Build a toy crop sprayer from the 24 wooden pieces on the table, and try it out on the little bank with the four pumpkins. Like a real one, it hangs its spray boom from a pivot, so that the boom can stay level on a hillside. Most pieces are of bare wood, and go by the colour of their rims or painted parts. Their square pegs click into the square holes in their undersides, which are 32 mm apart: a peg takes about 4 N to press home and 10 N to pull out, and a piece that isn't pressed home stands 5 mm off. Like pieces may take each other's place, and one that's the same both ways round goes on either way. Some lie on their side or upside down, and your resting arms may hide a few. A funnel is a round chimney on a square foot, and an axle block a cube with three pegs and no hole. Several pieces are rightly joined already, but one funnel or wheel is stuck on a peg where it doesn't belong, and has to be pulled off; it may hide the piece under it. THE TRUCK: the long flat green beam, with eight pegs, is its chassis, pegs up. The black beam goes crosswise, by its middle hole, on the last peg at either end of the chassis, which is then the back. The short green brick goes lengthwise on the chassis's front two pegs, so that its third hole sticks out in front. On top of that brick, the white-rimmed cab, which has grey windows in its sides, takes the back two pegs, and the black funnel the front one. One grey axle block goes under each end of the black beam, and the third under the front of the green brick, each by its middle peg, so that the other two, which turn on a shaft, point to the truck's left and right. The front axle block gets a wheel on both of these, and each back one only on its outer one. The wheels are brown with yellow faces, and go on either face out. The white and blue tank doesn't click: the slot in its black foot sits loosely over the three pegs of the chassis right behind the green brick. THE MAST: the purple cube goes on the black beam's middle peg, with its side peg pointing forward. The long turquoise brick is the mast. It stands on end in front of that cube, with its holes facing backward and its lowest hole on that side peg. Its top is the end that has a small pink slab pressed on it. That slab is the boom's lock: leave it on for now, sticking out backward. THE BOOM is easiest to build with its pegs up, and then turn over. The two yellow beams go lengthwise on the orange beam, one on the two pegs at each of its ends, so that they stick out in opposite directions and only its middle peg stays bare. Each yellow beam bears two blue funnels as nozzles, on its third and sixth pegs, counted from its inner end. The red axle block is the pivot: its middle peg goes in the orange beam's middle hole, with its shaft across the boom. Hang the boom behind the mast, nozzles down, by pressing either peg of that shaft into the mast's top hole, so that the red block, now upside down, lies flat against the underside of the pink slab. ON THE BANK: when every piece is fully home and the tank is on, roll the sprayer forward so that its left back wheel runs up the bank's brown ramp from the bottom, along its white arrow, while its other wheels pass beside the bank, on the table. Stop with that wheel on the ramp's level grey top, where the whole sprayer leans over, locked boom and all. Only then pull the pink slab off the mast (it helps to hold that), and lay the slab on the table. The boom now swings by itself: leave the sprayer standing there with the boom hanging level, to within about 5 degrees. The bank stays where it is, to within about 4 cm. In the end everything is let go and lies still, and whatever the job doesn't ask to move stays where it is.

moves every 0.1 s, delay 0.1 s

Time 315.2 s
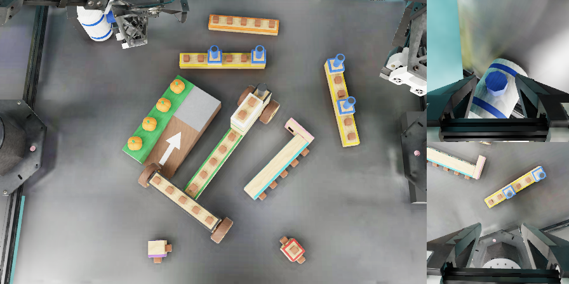C576 R560625311481598508543501590049 L436684370441574531518550415046

L500500500500499500488
L501500500500499500488
L501499500500500500493
hold
hold
